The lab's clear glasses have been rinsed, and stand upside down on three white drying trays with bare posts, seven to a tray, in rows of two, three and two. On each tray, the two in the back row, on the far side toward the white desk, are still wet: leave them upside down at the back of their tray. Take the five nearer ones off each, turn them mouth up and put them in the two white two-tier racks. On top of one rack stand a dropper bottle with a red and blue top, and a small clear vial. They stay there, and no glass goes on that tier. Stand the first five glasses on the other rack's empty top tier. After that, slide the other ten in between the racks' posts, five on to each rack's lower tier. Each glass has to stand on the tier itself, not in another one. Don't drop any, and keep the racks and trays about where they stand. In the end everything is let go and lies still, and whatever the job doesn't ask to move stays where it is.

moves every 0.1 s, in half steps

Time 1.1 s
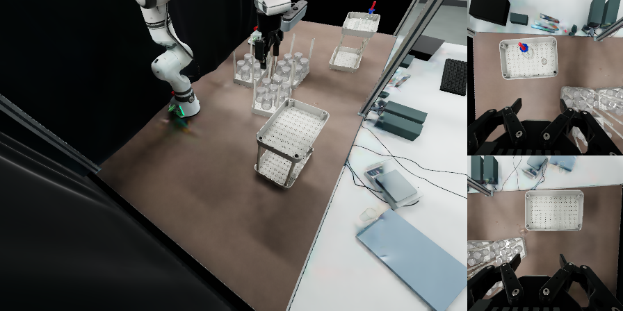C555 R530595421509600499442504419088e427546489 L674597625507600497447501415088e580548703

R501500505496490495500 L489506491500500500491
R504502509492482491500 L475510483500500500491
R506504525482464483500 L444524461500500500493
R508506535474450478500 L422532447500502500500
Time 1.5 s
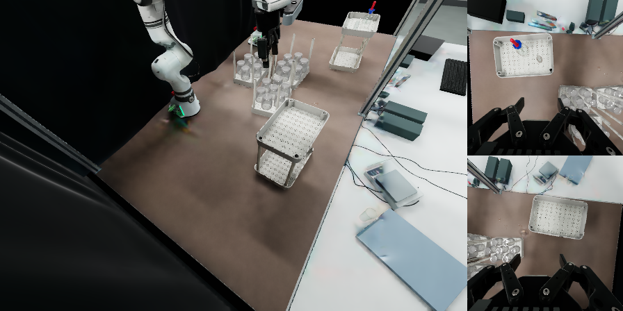C555 R532595423518598492460500409088e421545494 L667600619506600497447501416079e578547703

R508508542464446479500 L399544434501502503500
R507510543456444484500 L393548429
R513512545449446491500 L393548426
R513512545447450495500 L391546425500500500500
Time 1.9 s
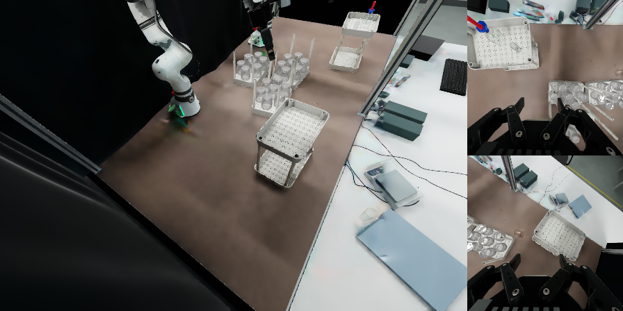C555 R535597433534590472498471404088e406544505 L644610604504600498446501416079e573546703

R512510544443454499500 L391546429502502501500
R511508545442454501500 L393546429
R511508545440456504500 L395548425501500503500
R512508544441458505500 L395548425
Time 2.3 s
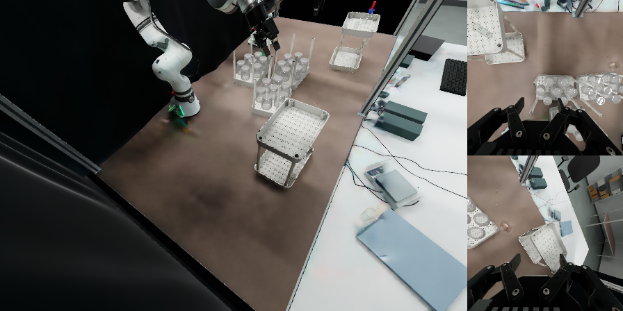C555 R538598443546574451529435430088e396547513 L621620589502600499445500417079e571547699

R513506542439458509500 L396548423501502503500
R512506544441458510500 L396546423
R512506544443460511500 L399550427
R511504541446460513500 L401554428502500501500
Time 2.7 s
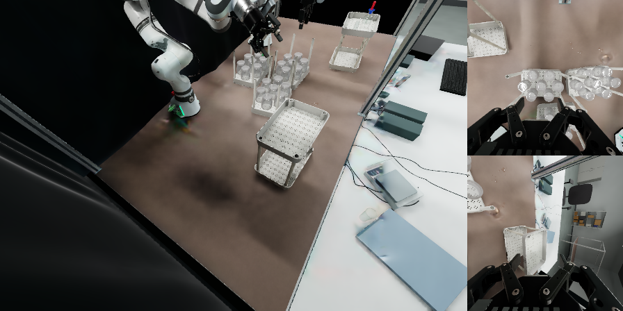C555 R541599452558555440551418475088e392549521 L598630573501600499444500417079e572550690

R509502528462472510500 L413570435
R506500517475482506500 L424582440502502501500
R503498506489492503500 L451596460
L468596475
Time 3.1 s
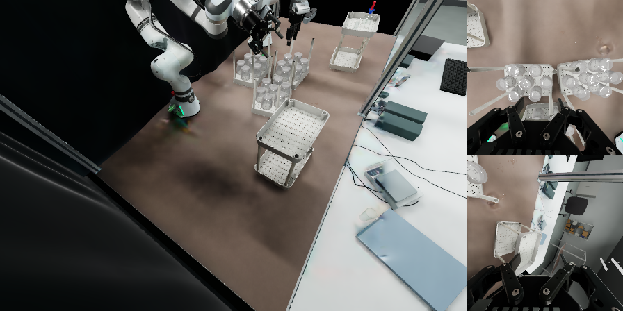C555 R542600456563548439557418493088e392551525 L584648563500600501443501418079e574555680

L490570489
L499546495
L503514499
hold
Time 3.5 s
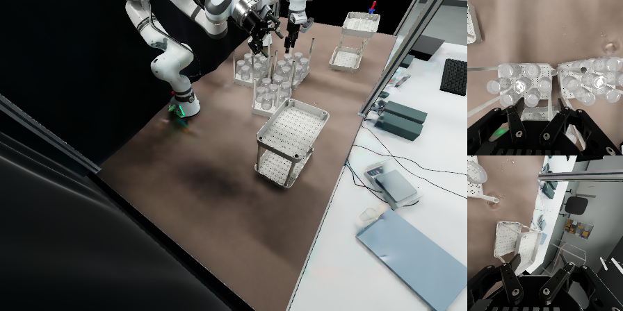C555 R542599456563548439556418493088e392551525 L583657562500600500443500418079e576556677

hold
hold
R501500505491496504500 L498514499
R502502513484490507500 L497528498
R505504526470480512500 L496568495
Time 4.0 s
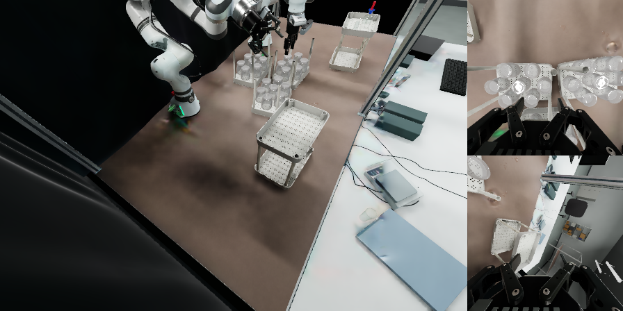C555 R542600458564546439560420504088e392551527 L583661562500600501443501418079e576557676

R509504533459470518500 L497594494
R512506539450468522500 L499610495
R514506540448468525500 L499604497
R514506540445470526500 L501576498
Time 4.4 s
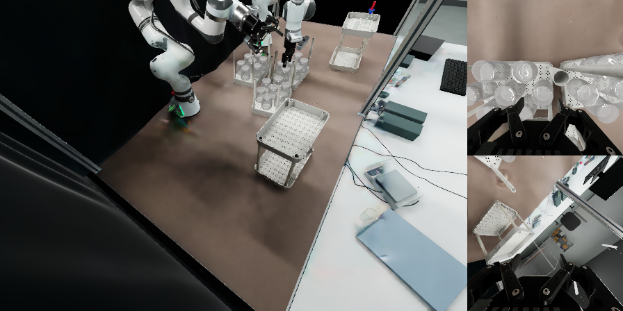C555 R545601467572536440567441545088e393554533 L582682562500600501443501418079e579563669

R514502540447470527500 L501558498
R513502538445472526500 L501538498
R515502539444474528500 L501532498
R514502536443476527500 L501518498500500500460
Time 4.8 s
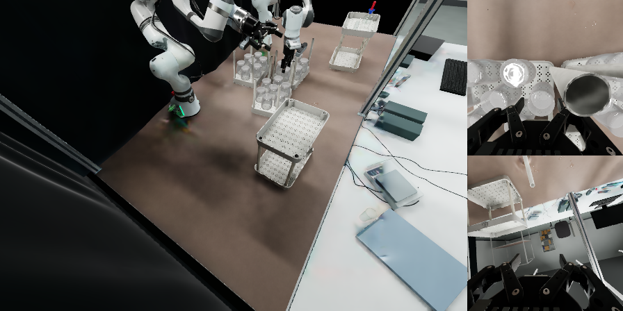C555 R547602475577527443563481576088e394556538 L582690562500600500443500418077e580566666

R512502535444478528500 L501504498500500500460
R512502535443478527500 L501498498500500500460
R511502532443478527500 L500498500500500500460
R513502533441480526500 L499488502500500500460
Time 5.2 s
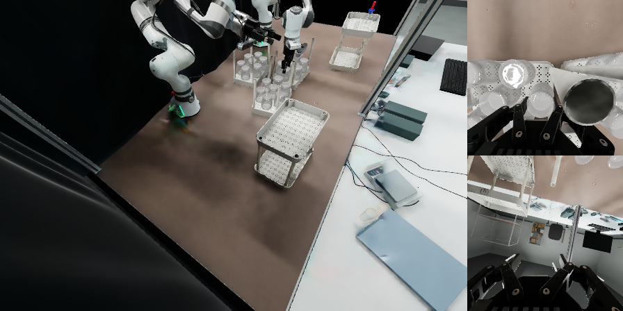C555 R549603483581520446548528583088e394558541 L582690561500600500443500418060e580565667

R512502530441482526500 L499472502500500500460
R511500532439482525500 L499432502500500500460
R510500531439482525500 L498402503
R511500529440486523500 L501374503
